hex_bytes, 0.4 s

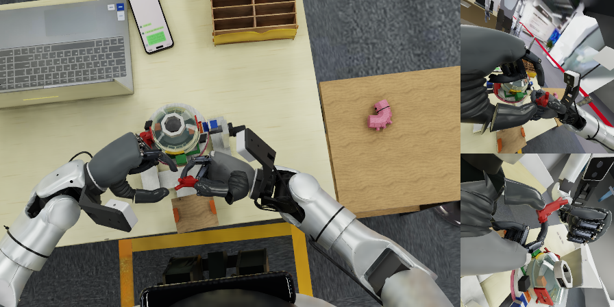R -67 955 145, -78 -44 -44, -62 51 59, 24, tips 66 97 112, 67 125 144, 46 91 76, 21 106 83, 1 113 79. L -108 919 144, 87 45 -18, -38 41 -83, 34, tips 60 -105 104, 57 -139 125, 32 -104 59, 13 -114 66, -8 -116 61. Camera 1233, 0 98 20, 100 0 0

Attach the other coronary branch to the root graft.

800800800800800800FFF8008008008008008008008008008008008008008008007F882094D8237E2815A57800800800800800800800800800800800800800800800
